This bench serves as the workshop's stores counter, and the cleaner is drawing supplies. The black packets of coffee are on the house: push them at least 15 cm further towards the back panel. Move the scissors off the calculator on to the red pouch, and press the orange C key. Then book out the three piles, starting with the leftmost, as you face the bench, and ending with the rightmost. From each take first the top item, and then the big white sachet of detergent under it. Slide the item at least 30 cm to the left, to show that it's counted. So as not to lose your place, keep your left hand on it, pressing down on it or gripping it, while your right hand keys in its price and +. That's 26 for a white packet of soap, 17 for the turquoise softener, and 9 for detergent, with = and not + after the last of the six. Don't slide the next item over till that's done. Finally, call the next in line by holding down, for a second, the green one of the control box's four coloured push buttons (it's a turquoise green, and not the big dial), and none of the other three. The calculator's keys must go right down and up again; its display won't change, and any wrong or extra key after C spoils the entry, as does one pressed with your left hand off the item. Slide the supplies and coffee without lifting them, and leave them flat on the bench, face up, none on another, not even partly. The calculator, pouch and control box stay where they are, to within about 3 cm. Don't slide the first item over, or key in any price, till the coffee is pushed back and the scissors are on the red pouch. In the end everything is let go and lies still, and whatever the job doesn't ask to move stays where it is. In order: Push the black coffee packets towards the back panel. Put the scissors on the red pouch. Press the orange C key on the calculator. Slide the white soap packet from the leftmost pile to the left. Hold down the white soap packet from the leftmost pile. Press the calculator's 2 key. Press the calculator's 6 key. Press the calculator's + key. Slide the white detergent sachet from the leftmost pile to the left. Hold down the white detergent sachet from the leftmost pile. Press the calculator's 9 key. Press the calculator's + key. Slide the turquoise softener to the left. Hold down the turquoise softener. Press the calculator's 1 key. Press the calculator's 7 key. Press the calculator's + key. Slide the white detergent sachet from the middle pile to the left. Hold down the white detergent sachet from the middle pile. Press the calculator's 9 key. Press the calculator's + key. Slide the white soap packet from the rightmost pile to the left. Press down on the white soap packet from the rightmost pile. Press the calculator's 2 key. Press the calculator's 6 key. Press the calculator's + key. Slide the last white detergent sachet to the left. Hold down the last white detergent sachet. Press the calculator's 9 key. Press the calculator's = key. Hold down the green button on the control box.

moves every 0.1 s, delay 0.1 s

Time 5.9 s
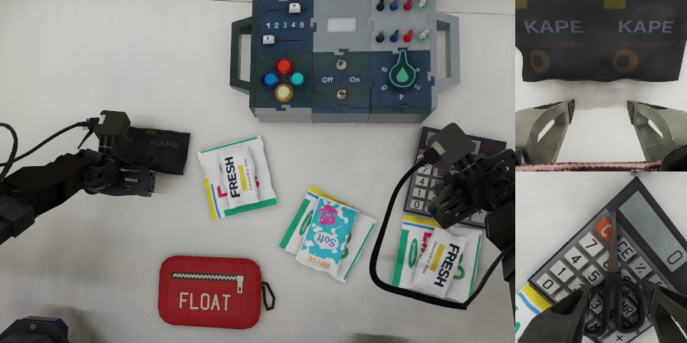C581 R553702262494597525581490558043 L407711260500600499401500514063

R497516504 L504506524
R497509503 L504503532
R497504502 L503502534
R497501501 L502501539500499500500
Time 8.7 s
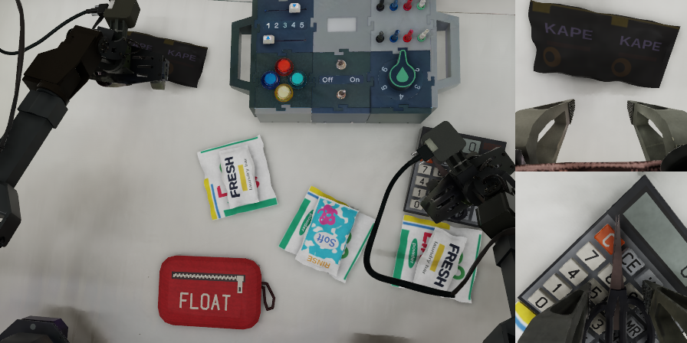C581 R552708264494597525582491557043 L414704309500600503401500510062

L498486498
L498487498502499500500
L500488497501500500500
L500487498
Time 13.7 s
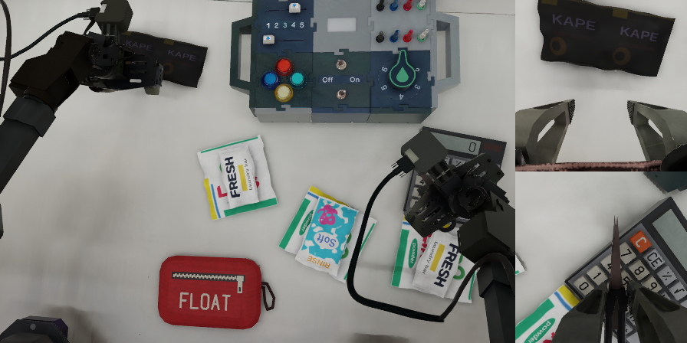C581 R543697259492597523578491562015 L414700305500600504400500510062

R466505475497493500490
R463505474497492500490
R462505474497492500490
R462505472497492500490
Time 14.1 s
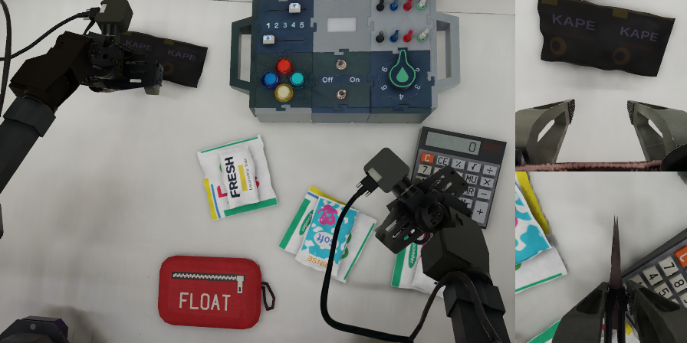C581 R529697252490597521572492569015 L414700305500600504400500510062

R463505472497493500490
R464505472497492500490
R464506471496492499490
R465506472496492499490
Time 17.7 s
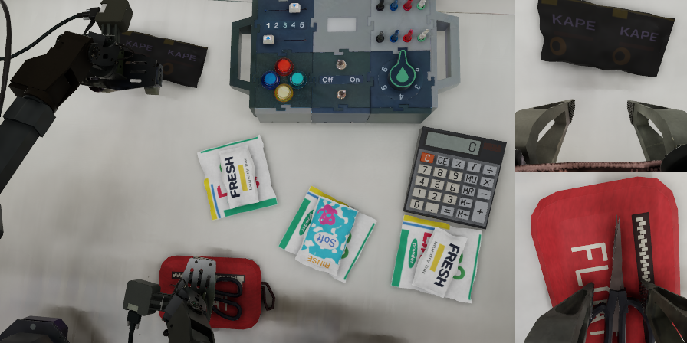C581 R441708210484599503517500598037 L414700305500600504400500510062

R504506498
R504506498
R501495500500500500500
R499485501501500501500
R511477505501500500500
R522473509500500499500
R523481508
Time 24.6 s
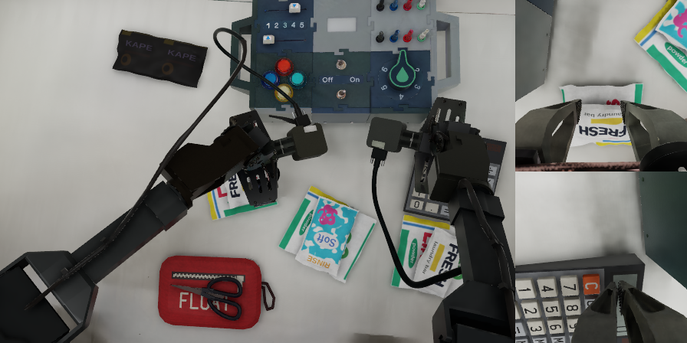C581 R544703277505598518522481596000 L471698267500600500479500598046

L499504497
hold
hold
hold
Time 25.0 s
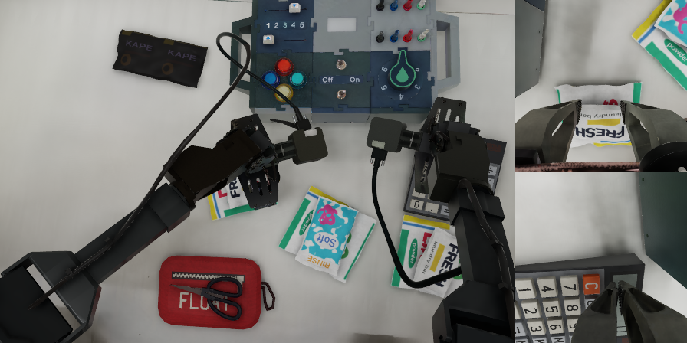C581 R544703277505598518522481596000 L470700266499600499479501598046

hold
R502506493497500501500
R502510488495500501500
R504514485494501501500
R502513488496501501500
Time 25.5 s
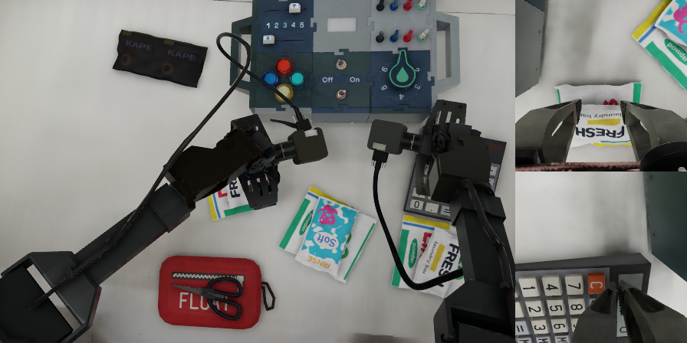C581 R545704275505599516522484596000 L470700266499600499479501598046

R500512490496501501500
R499511490496500501500
R498511490496500501500
R498510491496500501500
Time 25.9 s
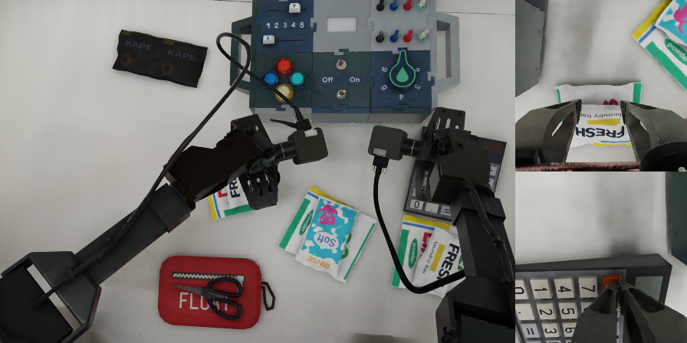C581 R545707272504599512522487597000 L470700266499600499479501598046

R498510491496501501500
R498510490496501501500
R498511490496500501500
R499509491497500501500
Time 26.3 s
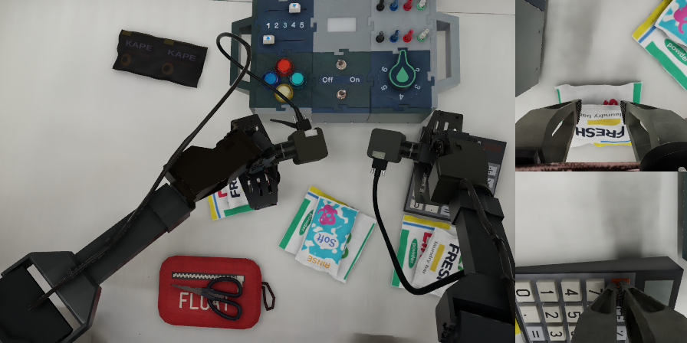C581 R544708271503599510522489597000 L470700266499600499479501598046

R499509492497501501500
R499509491497501501500
R498509491497500501500
R498509491497500501500
R499509491497500501500
R499509492497501501500
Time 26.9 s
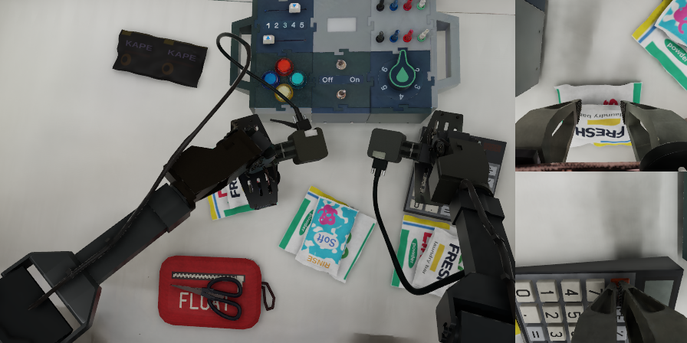C581 R544708271503599510523489597000 L470700266499600499479501598046

R498509491497500501500
R498509491497500500500
R499509492497501500500
R498509492497500501500
R498509492497500501500
R499509492497500501500
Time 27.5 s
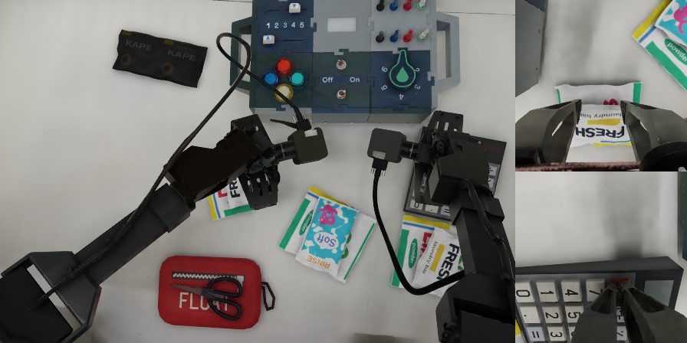C581 R544708271503599510523489597000 L470700266499600499479501598046

R499509492497500501500
R498509491497501501500
R502500501500500499500
R504491510504500499500
R506484517507500498500 L501510497
R508477524510500497500 L500520494499500500500
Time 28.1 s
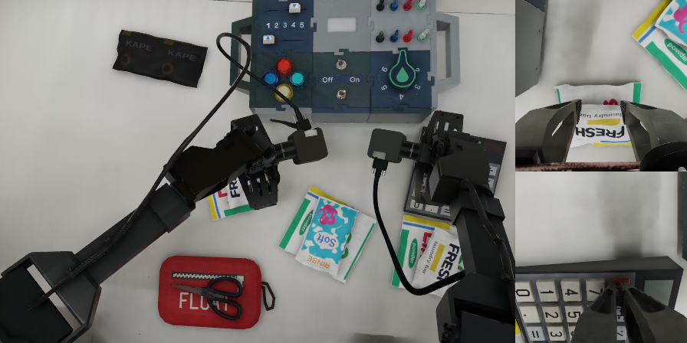C581 R544708271503599511522489597000 L470700266499600499479501598046

R510469514511500497500 L500525494
R512465501511500497500 L500525495
R511481483507500498500 L492513494
R509499471 L483502493500500500500
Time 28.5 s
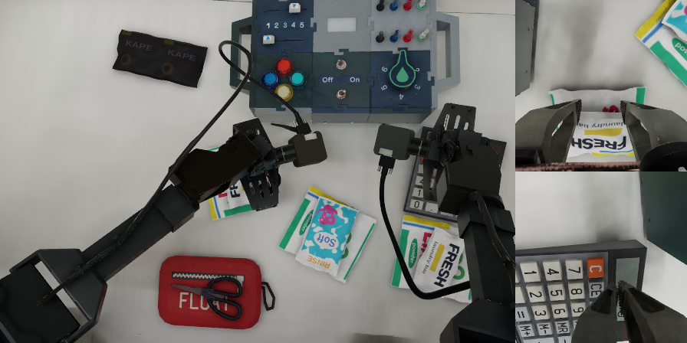C581 R547700274507597522521478595000 L470706265499600499479501598046

R505506476 L485496496
R504507484 L482491499
R502508487 L474493498
R502505492 L467496496501499499500
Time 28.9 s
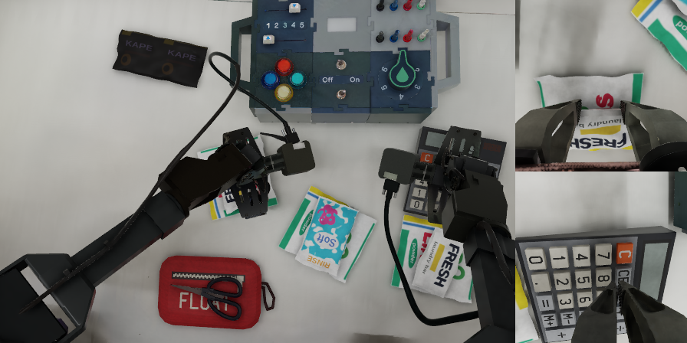C581 R549702266507597523521476595000 L464708261499600498479501598046

R502501496 L464497495
L463500493
L461503492501499499500
L460505491
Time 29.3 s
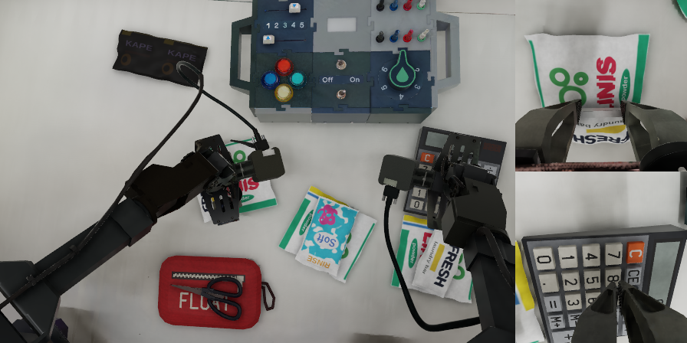C581 R549703264507597523521476595000 L452708259499600499478501597046

L459507490500499500500
L470504493
L469504492
L465505490
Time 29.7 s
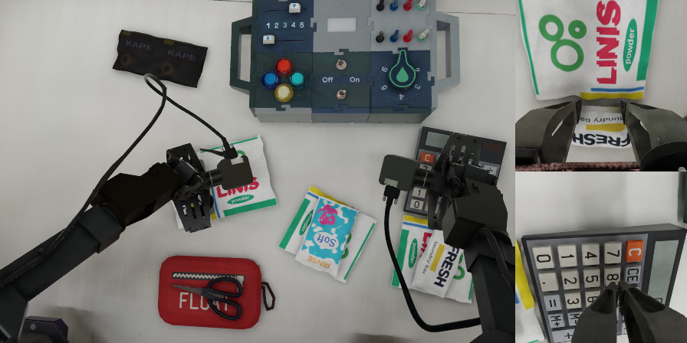C581 R549703264507597523521476595000 L440711256499600499476501597046

L464505490500499500500
L463504490
L460505488
L459505488
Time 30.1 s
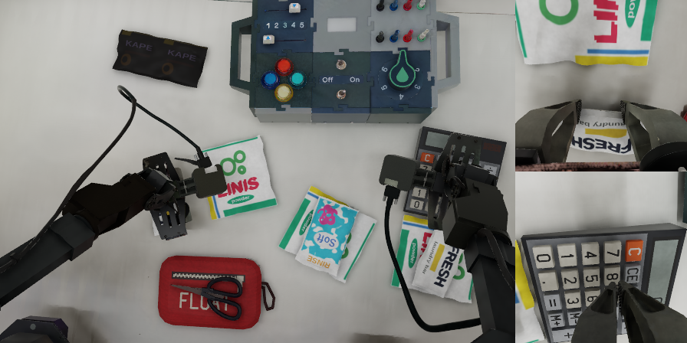C581 R549702264507597523521476595000 L428712252500600499476501597046

L458504487499499501500
L457503485
L458503485
L457503484
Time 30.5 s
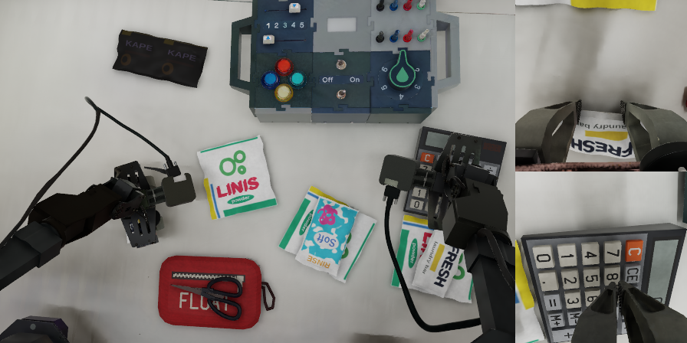C581 R549702264507597523521476595000 L415713249499600499475501597046

L457503483
L458503483498499500500
L458503483
L457503482
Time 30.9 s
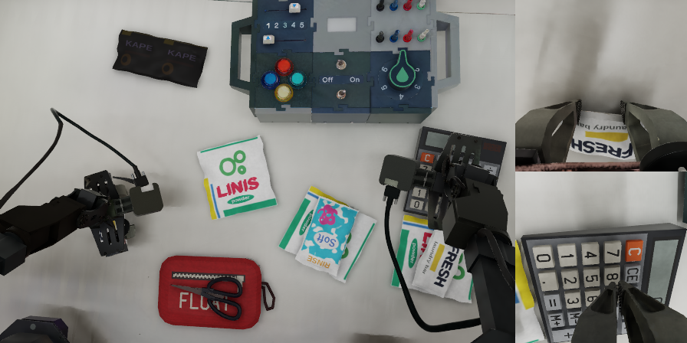C581 R549702264507597523521476595000 L401713245500600499475501597046

L458503481
L459503480
L459503479
L459503479497498500500
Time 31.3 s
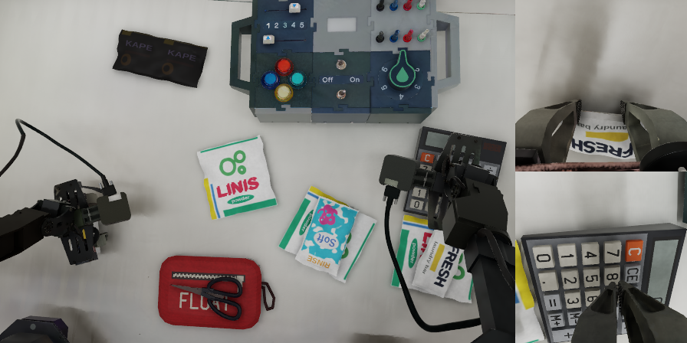C581 R549702264507597523521476595000 L387713241500600500475500597046

L459503479497498500500
L459503478497499500500
L462503479
L462503478
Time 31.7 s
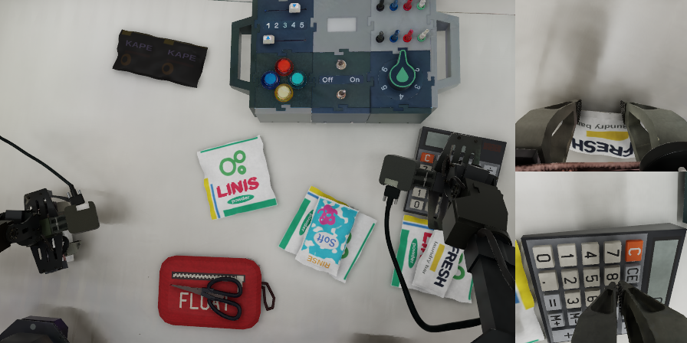C581 R549702264507597523521476595000 L373712237500600499475501597046

L461503478
L463503478498498499500
L462503482
L461502486499498500500
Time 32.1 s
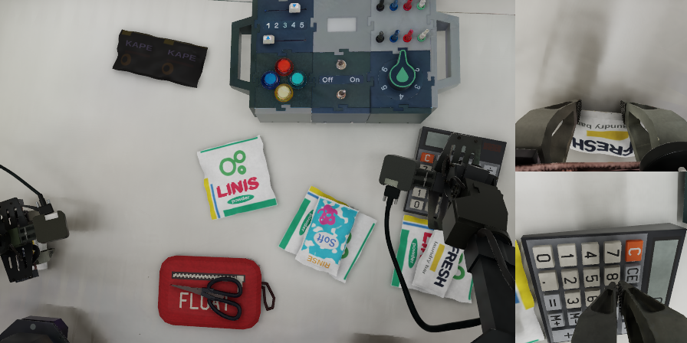C581 R549702264507597523521476595000 L359712234500600500475500597046

L468502489
L475502490
L479502491
L489495488
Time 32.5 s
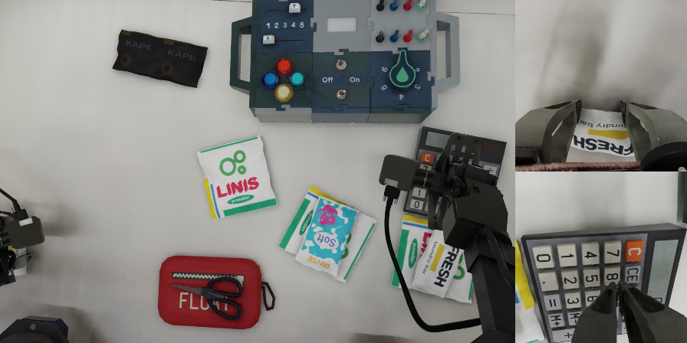C581 R549702264507597523521476595000 L349712231500600500473500596046

L500488484497500498500
L497480492
L491477498498500499500
L491485499
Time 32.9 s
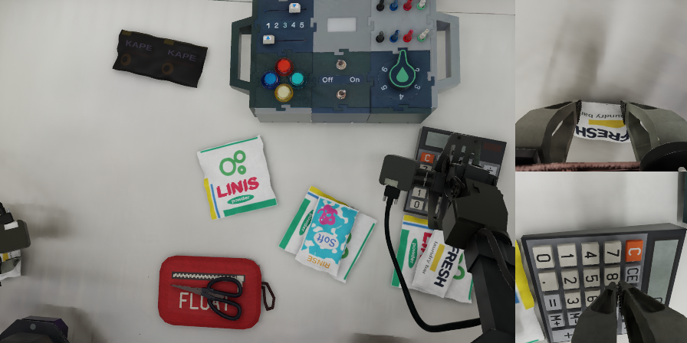C581 R549702264507597523521476595000 L346706230500600500474500596046

L485497498
L482506494497501498500
L480509493497500498500
L488509493497499497500
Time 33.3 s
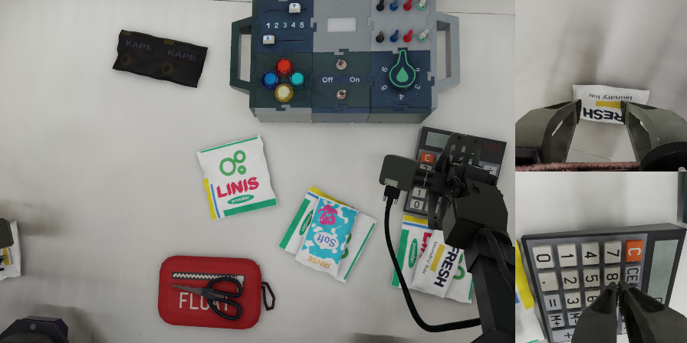C581 R549702264507597523521476595000 L341703231499600501474499597046

L494512494497499498500
L498515494497500498500
L499516493497500498500
L499515493497500498500
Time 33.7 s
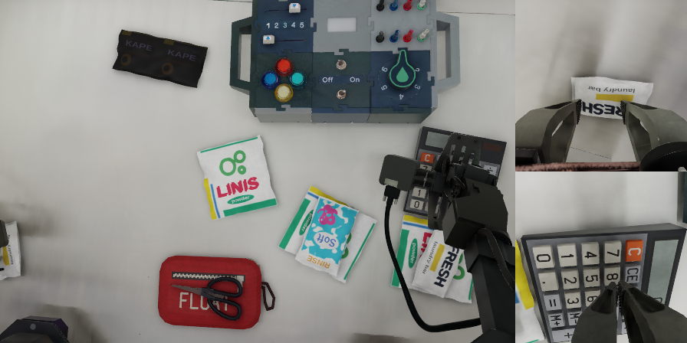C581 R549702264507597523521476595000 L338705230500600500474500596046

L499514494498499498500
L499513496
L498512498499500499500
L499511498500500500500
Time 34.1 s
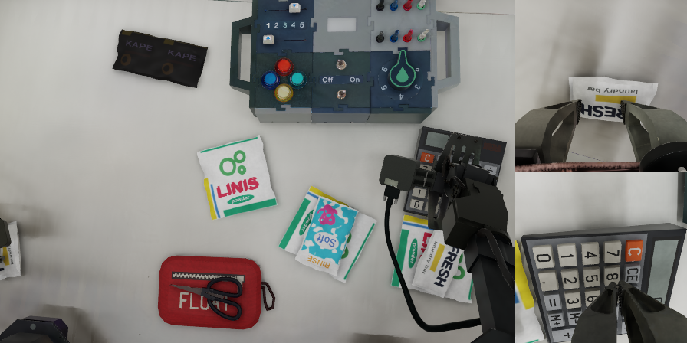C581 R549702264507597523521476595000 L337708230501600500473501596046

L499510497
L500509496
L502509494
L502509493498500498500
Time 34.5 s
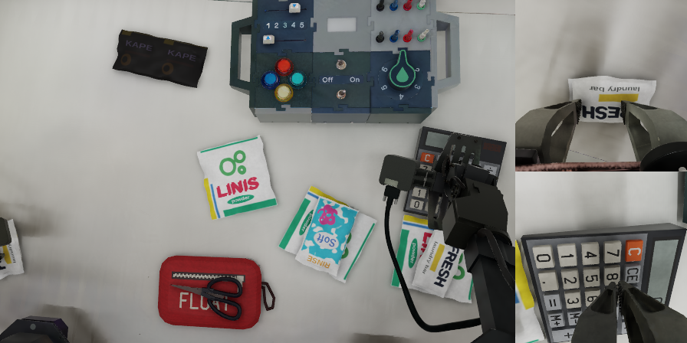C581 R549702264507597523521476595000 L336708231499600502473498596047

L502509493497500498500
L502509493497500498500
L502509493497500498500
L502509493497500498500
L502509493497500498500
L502509493497499498500
L502509494
L502509494
L502509493497500498500
R499510488495501501500 L502509493
R498519476491501502500 L502509493
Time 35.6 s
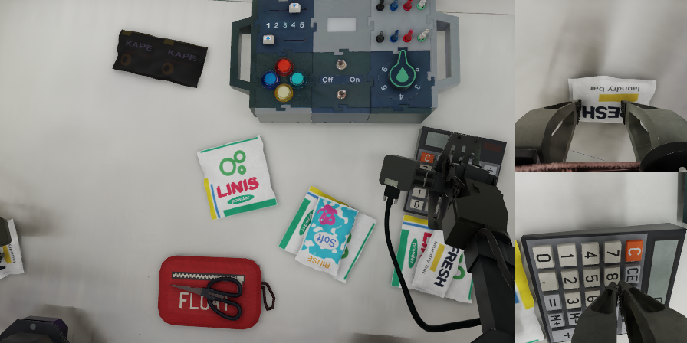C581 R549702264507597523521476595000 L336708232499600502474498596047

R498525468488501503500 L502509493497500498500
R495530464486501504500 L502509493
R492531463486501505500 L502509493497500498500
R491529466487501504500 L502509493497500498500
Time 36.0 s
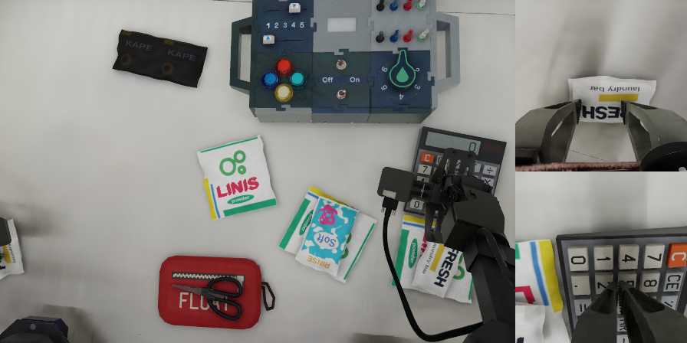C581 R548708257505599514523485596000 L336708232499600502474498596047

R493520476491501503500 L502508494
R494516479492500503500 L502509493
R498508491497500501500 L502509493
R502498503501500499500 L502509493
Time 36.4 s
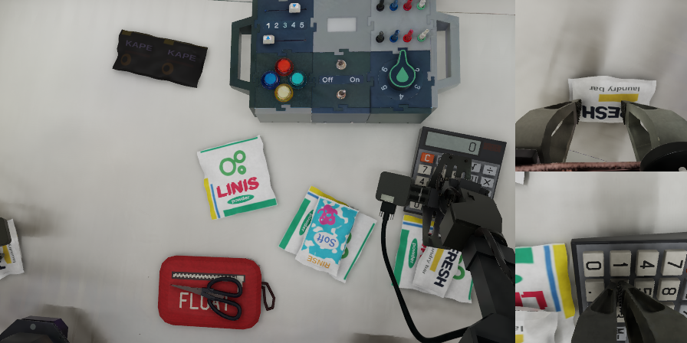C581 R547710254503599510523489597000 L336708232499600502474498596047

R505492510504500498500 L503509492497500498500
R508484520508500497500 L502508493
R511477530512500497500 L502508494
R511476531512500497500 L502509493497500498500
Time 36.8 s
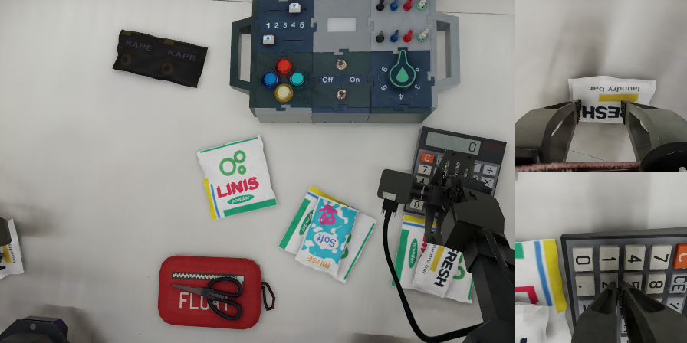C581 R549708257505599515522484596000 L336708232499600502474498596047

R520483528507501498500 L502509493497500498500
R529490525502501498500 L503509493497500498500
R522506503496502501500 L502509493
R509521482491501503500 L502509493497500498500
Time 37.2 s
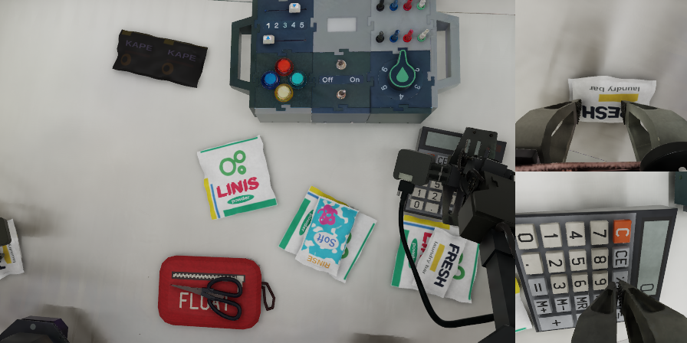C581 R556701266508597523522476595000 L336708232499600502474498596047

R499526473489500504500 L502508494
R493530469488500505500 L502508494
R489532467487500505500 L502508494
R489530468487500505500 L502509493
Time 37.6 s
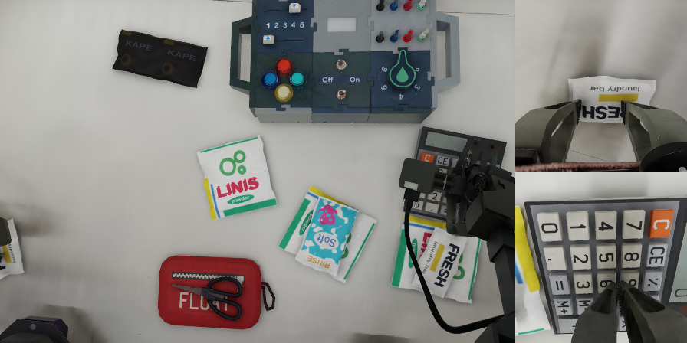C581 R556708259504599513523487597000 L336708232499600502474498596047

R492521478491500503500 L502509493
R493518481492500503500 L502509493
R498508492497501501500 L502508494
R502498503501501500500 L502509493
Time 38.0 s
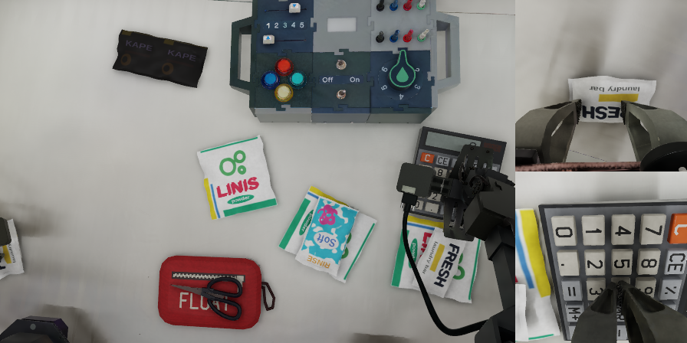C581 R555710257503599510523489597000 L336708232499600502474498596047

R505492510504501499500 L502509493
R509484520508500497500 L502508494
R512475529511500495500 L502509493
R513475528511501496500 L502508493
R520485509507501497500 L502508494
R527494490504501498500 L502508494
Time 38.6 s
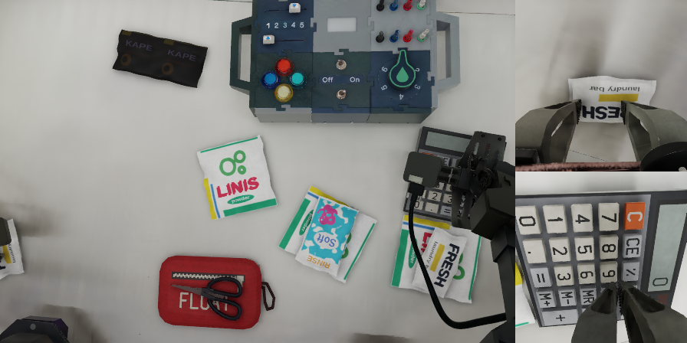C581 R559703264507598520522479595000 L336708232499600502474498596047

R527498483 L502509493
R526500480500502499500 L502509493
R524501479 L502509493
R512511474496501501500 L502509493
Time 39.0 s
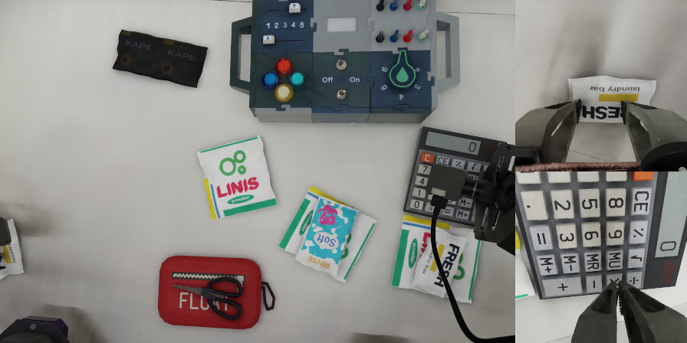C581 R568703259509597522522477595000 L336708232499600502474498596047

R502520468492501504500 L502508494
R492524468490500505500 L502509493
R486529467488499507500 L502508493
R483531466487499507500 L502509493
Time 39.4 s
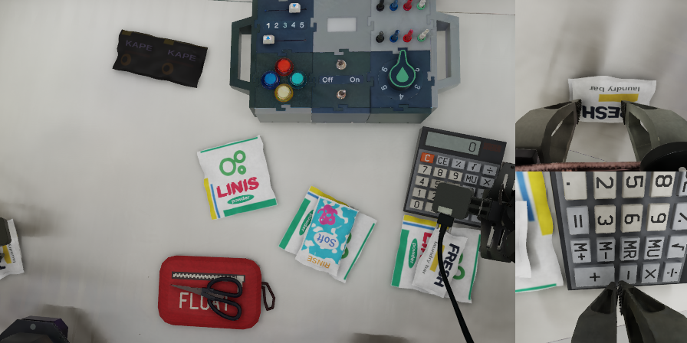C581 R568707250506599515522484596000 L336708232499600502474498596047

R483529469488500507500 L502509493
R489520478492500505500 L503509493497500498500
R490516482493500504500 L502509493
R496507492497501502500 L503509493497500498500
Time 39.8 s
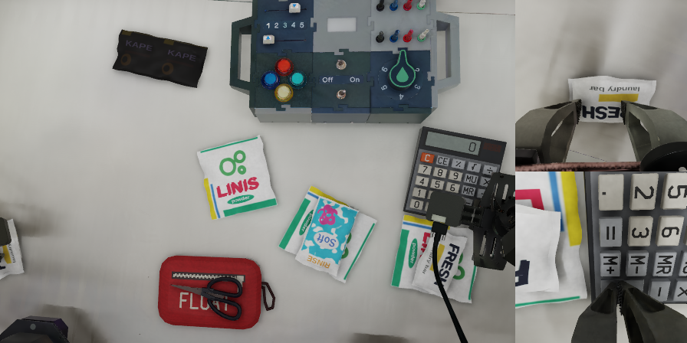C581 R566711246503599510522490597000 L336708232499600502474498596047

R502498503501501500500 L502508494
R507492510504501498500 L502508494
R512484518508501496500 L502509493
R517476527511502494500 L502509492497500498500
R517475527510502494500 L502509493
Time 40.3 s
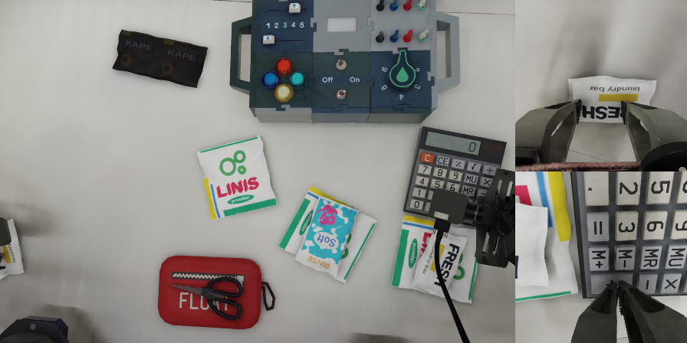C581 R568708249505599515522485596000 L336708232499600502474498596047

R506484526506501497500 L502494497499499500500
R493492526 L501480501501500500500
R491496520 L502482501
R485497522 L514483502
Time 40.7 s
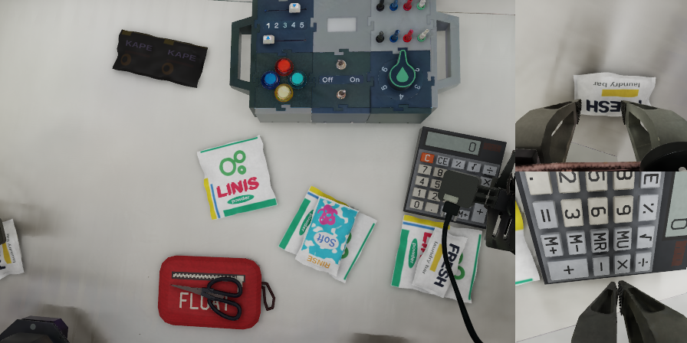C581 R571702257510597522524477594000 L336704232498600503473496596047

R483496525499499501500 L526482503
R480496526 L530482503
R480499523 L536490503498501498500
R482500521 L539498504497501498500
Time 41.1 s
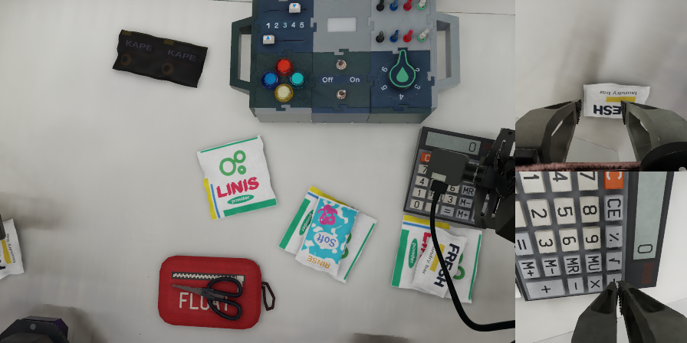C581 R566700266509597522524477594000 L343696235498600505473495596047

R482502520499499501500 L543501505497501498500
R487502515 L531503501497501498500
R490505507 L529505503497501499500
R493507502 L532506506
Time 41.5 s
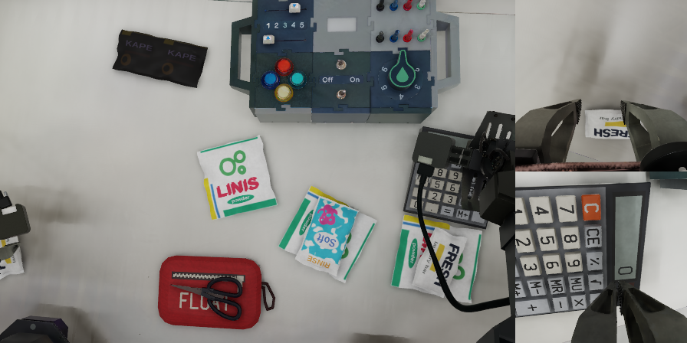C581 R561699271509597522523477595000 L355695238499600505474495596047

R493508501 L540507510497502499500
R493508500 L531507507497502498500
R494508498 L530507506497501499500
R495507498 L533506507
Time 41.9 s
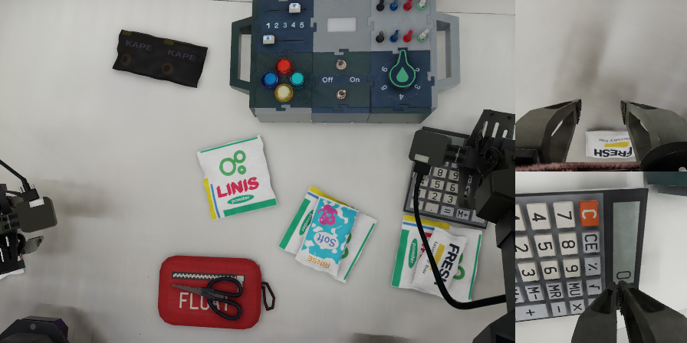C581 R560699272509597522523476594000 L366695241500600504474496596047

R495507498 L540506509498501499500
R495507498 L531506506498502499500
R496506498 L529506505
R496504498 L533505507
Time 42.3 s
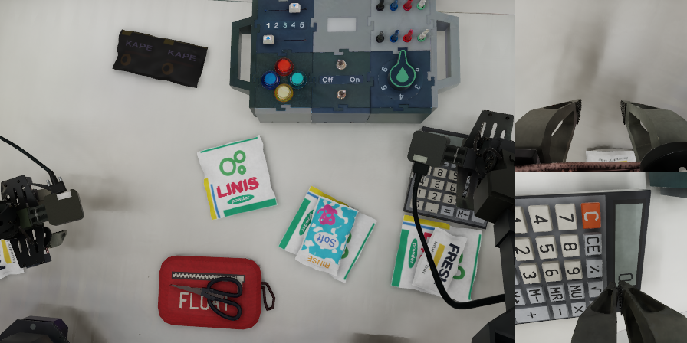C581 R560700272509597522523477595000 L378695244500600505474496596047

R498503499 L540505509497502499500
R499502499 L530505506498502500500
L529506506
L532505508
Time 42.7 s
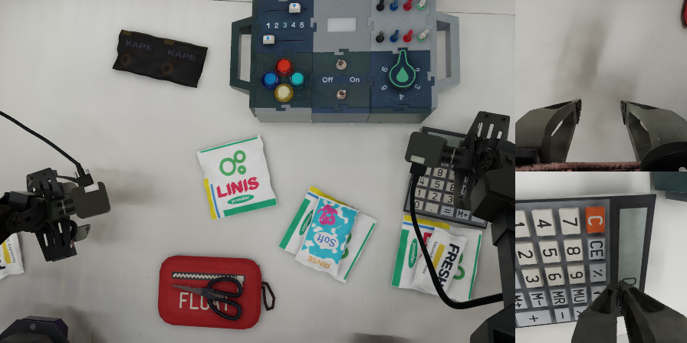C581 R559701271508597521523478595000 L389695247501600505474496597047

L539505509498501500500
L529505506498502500500
L528505506
L532505508
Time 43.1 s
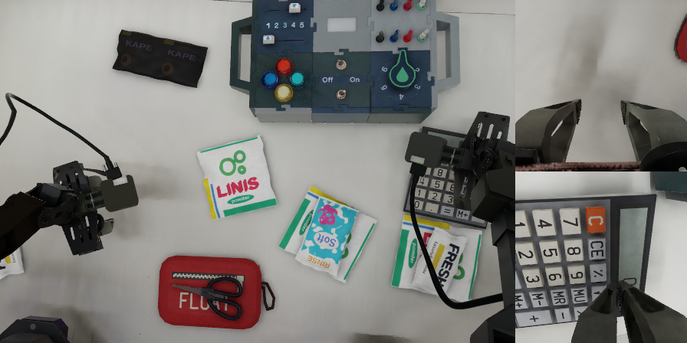C581 R559701271508597521523478595000 L401695249501600504475496597047

L539505510
L529505506
L529504507498501500500
L532504508
